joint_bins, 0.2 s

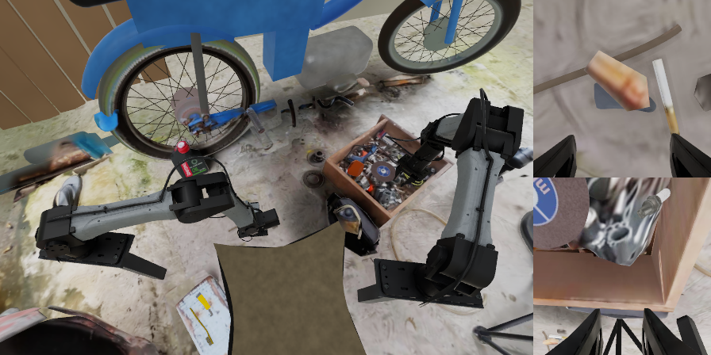R joints -18 169 115 -49 -7 26, 399 -510 208, -18 19 -96, -70 -71 -1, 30. L joints -66 189 112 -10 -14 -76, 204 41 60, 25 5 -97, 19 -98 0, 67. Camera -100 -76 1030, 49 8 -87, 11 -99 -3

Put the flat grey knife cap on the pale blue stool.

128 128 128 128 128 128 74 127 138 139 127 128 127 173
